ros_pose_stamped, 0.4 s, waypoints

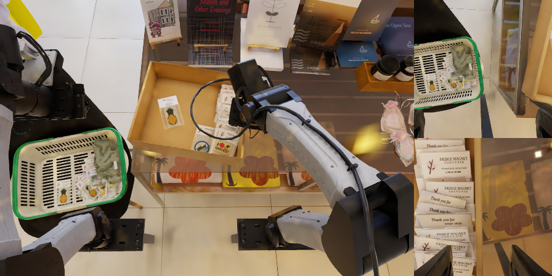R 295 -148 107, 38 -9 -92, -17 -99 2, 47. L 256 275 227, 39 -1 -92, 6 -100 3, 90. Camera -22 -9 752, 37 -4 -93, -1 -100 4
right_pose: {position: {x: 0.2952, y: -0.1485, z: 0.1068}, orientation: {x: 0.977, y: -0.079, z: 0.197, w: 0.028}}
right_gripper: {position: 0.0466}
left_pose: {position: {x: 0.2557, y: 0.2755, z: 0.2267}, orientation: {x: 0.980, y: 0.032, z: 0.196, w: 0.010}}
left_gripper: {position: 0.0898}

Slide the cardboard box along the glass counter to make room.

right_pose: {position: {x: 0.3020, y: -0.1485, z: 0.0675}, orientation: {x: 0.974, y: -0.081, z: 0.209, w: 0.021}}
right_gripper: {position: 0.0458}
left_pose: {position: {x: 0.2510, y: 0.2722, z: 0.1689}, orientation: {x: 0.978, y: 0.047, z: 0.205, w: 0.000}}
left_gripper: {position: 0.0830}
